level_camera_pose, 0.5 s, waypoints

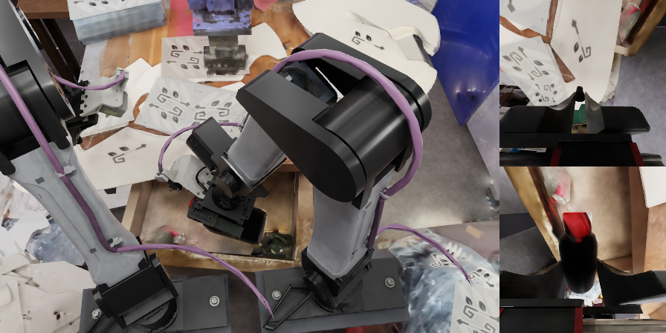R -35 717 287, -30 95 10, 32 0 95, 63. L -334 622 410, 21 98 2, 14 -1 -99, 19. Camera 699, 0 87 49, 100 0 0
R491679322470595510532500595063 L417655353521598502514499401019

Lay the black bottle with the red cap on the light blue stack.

R491660329466593516535496594022 L417654352521598502514499401000
